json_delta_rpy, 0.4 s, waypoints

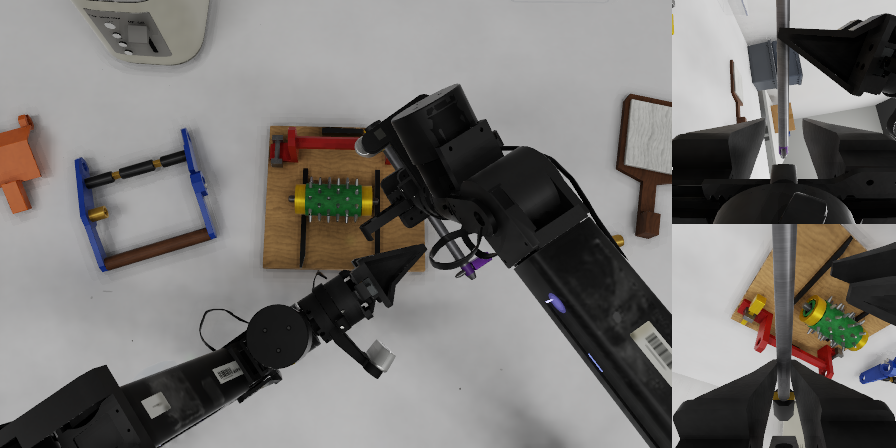R 359 -81 163, 37 17 -91, -56 82 -8, 12. L 280 -86 144, 57 -82 6, -16 -4 99, 34. Camera 160 5 759, 24 0 -97, 2 -100 0

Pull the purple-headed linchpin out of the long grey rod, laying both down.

{"right": {"position": {"x": 0.0, "y": 0.0, "z": 0.1}, "grip": 0.00}, "left": {"position": {"x": 22.1, "y": -29.7, "z": 1.1}, "rotation": {"roll": 0.0, "pitch": -0.5, "yaw": -0.5}, "grip": 0.38}}
